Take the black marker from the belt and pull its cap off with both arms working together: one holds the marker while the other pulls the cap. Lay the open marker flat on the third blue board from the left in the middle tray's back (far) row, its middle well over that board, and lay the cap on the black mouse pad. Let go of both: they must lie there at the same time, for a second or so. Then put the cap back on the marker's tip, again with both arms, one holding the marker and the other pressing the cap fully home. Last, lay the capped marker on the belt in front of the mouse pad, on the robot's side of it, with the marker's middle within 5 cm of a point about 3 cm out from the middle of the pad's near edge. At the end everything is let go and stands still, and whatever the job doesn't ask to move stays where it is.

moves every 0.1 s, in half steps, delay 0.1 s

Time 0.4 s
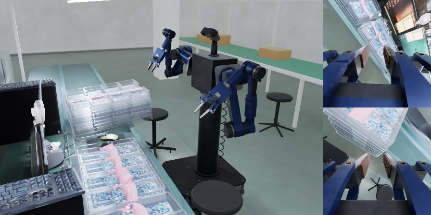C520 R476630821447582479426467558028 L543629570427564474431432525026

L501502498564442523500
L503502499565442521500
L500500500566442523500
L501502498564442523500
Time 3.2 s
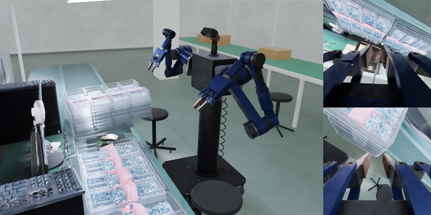C520 R476630821447582480426467558027 L538613552430563466558523422021

L447458488514490503500
L436464496516490502500
L426472510522490499500
L414480522524490498500
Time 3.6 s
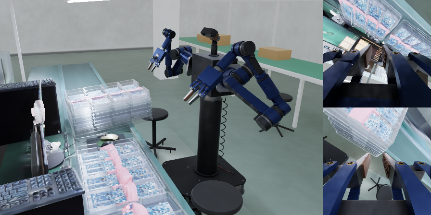C520 R476630821447582480426467558027 L525604550430565469563535431021

L403492535524492498500
L398508547529490497500
L392520559531488496500
L388542571535488491500
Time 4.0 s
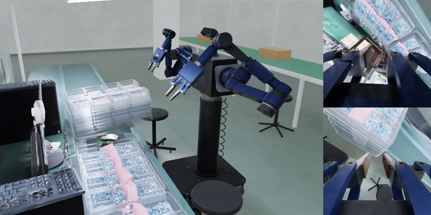C520 R476630821447582480426467558027 L501603560433571479570551449021

L390560584538488490500
L391576593538486488500
L399592600539484486500
L407604607540482484500
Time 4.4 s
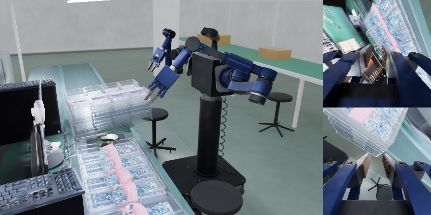C520 R476630821447582480426467558027 L480615577439579493577557472021

L419618615541480481500
L431626622539478480500
L443630624539476480500
L458634625538478477500
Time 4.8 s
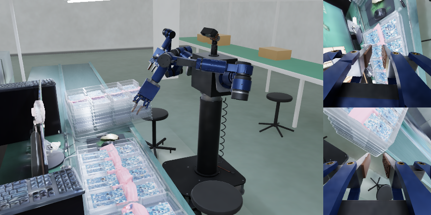C520 R476630821447582480426467558027 L461643606450586512587549508021

L470634621536476477500
L481632620534476476500
L493624616531476477500
L501614611529476478500
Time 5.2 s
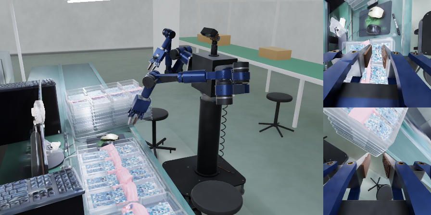C520 R476630821447582480426467558027 L456667628460588525589531533021

L508606603527478478500
L514592592523480478500
L515580582519482481500
L515566571516486485500
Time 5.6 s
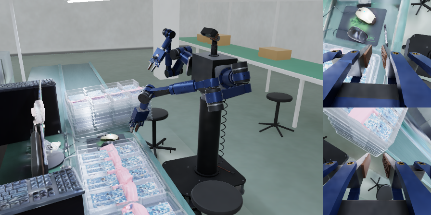C520 R476630821447582480426467558027 L457690652469587537584506554021

L514550552513490488500
L510536538509492493500
L507522522504494495500
L504510508
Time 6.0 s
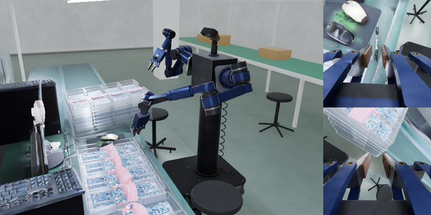C520 R476630821447582480426467558027 L459697660472586542580497560021

hold
hold
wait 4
L485526512499502502500
L465578534496502505500
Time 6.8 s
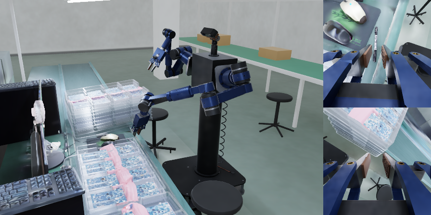C520 R476630821447582480426467558027 L458699661472586542580497560021

L466588541496502505500
L490546528
L501510509
hold
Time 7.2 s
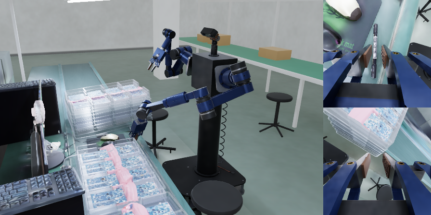C520 R476630821447582480426467558027 L454712667471586541581499559021

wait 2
L500504500
L498506499
L498510499
L500514500
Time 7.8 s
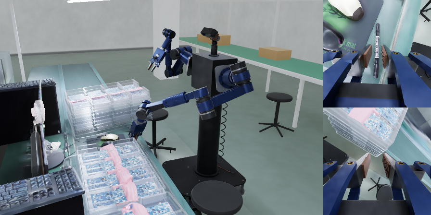C520 R476630821447582480426467558027 L453712666471587541581500559021

L500512500
L500510500
L500506500500500500479
L502502501500500500479
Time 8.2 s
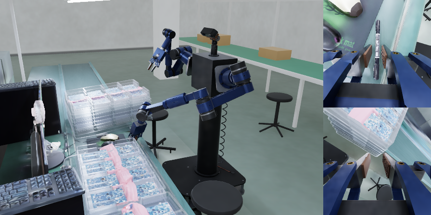C520 R476630821447582480426467558027 L453714666471587540581500559016

L500500500500500500489
L500500500500500500493
L500500500500500500492
L501500498500500500492
L500468500
L500434500503502499493
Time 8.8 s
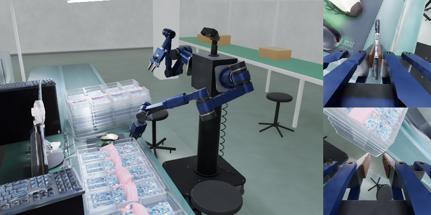C520 R476630821447582480426467558027 L454714666471587541581500559008

L503408503510506495492
L506396506516508491492
L507392509519510490492
L511392512521510488492
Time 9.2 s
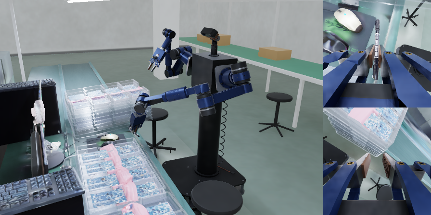C520 R476630821447582480426467558027 L456694668478584550584490553008

L507390509520508490492
L506392506519508490492
L508392507519510490492
L506392508519510490492
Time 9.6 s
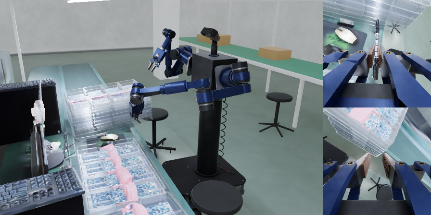C520 R476630821447582480426467558027 L458671670490577563586475544008

L506400506519510490492
L506406508518508492492
L501448504508504494492
L497490501
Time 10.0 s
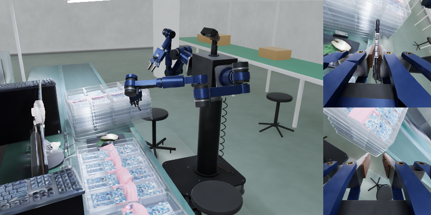C520 R476630821447582480426467558027 L460649672500568573586463534008

hold
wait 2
R497498501
R488494509504504501500
R478486520507508505500
